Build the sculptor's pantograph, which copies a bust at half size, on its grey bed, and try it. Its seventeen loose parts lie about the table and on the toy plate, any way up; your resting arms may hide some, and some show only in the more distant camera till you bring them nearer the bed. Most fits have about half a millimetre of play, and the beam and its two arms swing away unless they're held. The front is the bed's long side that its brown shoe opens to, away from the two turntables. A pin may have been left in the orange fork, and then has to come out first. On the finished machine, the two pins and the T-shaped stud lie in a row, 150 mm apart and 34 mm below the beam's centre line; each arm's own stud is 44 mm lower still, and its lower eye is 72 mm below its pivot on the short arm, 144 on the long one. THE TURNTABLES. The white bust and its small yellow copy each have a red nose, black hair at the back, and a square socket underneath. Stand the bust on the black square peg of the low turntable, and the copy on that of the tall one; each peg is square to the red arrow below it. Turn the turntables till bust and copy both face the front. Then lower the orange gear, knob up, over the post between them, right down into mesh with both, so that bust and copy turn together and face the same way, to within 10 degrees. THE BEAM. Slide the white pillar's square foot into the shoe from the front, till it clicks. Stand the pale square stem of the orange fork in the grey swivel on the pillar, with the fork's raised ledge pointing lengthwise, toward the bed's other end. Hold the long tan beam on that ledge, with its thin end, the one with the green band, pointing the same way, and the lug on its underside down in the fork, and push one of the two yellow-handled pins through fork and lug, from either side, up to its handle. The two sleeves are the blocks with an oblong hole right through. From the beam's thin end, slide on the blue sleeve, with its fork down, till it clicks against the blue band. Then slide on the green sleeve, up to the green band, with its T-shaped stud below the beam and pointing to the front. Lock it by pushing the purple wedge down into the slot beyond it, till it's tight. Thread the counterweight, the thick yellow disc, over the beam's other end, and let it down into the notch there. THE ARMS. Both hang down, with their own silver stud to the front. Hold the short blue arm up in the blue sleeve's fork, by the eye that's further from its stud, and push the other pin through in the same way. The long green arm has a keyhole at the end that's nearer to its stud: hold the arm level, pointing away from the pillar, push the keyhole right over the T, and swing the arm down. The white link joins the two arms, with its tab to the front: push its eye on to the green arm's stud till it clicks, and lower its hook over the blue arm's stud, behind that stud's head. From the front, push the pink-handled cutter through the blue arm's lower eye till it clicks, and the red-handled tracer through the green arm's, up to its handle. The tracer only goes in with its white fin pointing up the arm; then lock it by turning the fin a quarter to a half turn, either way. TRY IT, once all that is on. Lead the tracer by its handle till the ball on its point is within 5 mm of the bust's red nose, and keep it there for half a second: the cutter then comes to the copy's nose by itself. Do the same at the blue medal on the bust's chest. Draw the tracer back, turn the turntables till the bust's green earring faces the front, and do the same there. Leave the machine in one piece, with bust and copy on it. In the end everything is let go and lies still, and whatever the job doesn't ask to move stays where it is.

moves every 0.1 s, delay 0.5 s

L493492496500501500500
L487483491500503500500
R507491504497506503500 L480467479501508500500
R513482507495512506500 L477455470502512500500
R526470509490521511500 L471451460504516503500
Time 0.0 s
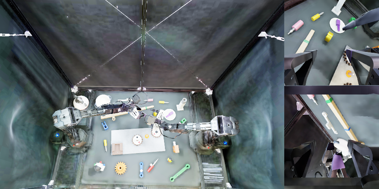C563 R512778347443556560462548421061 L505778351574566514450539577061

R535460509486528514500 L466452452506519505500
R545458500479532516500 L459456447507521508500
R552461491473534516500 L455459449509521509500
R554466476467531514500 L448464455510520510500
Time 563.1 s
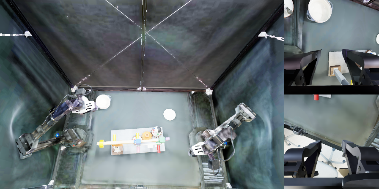C563 R573748272470593479592534518038 L422746344529592526406532490043

R495506496501502497500 L502507501
R495506495 L501507502
R495506495 L502507501
R495506495 L502507501
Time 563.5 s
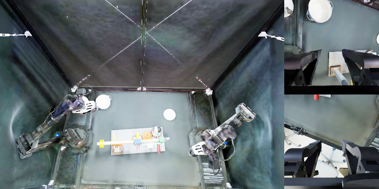C563 R574748272470593479592534518038 L422747344528593525406531490043

R495506494 L502506501
R495506494 L501506501
R495506494 L502507501
R495506494 L501507501
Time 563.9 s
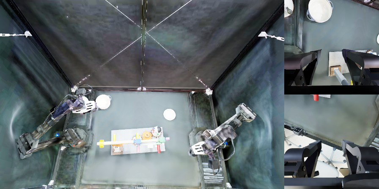C563 R573748273470593479593534517038 L422747344528593525406531490043

R496506494 L501507501
R496506494 L501507501
R495505494 L501507501
R495505495 L502507501
R495505494 L502507501
R495505494 L501506501
R495506494 L502506501
R495505494 L502506501
R495505494 L502507501
R495506494 L501507501
R495506494 L502506501
R495505494 L501507501
R495506494 L501506501
R495505494 L502507501
R495505494 L502507501
R495505494 L501507501
R496503495 L502506501
R498501496 L501507501
R499500498 L502507501
L501507501
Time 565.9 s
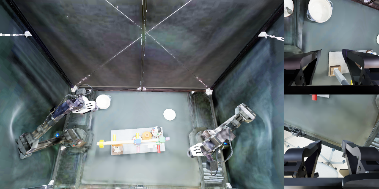C563 R572750271472594481593532517038 L422747344528593525406531490043

done
